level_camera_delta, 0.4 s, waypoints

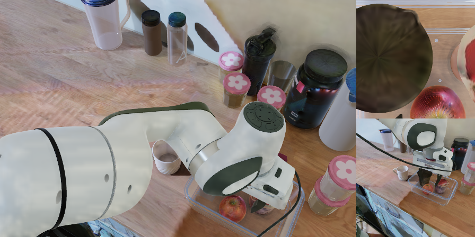R 145 787 332, 1 100 0, 87 -1 -50, 78. Camera 882, 0 81 59, 100 0 0

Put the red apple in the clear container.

R497436500500500501502
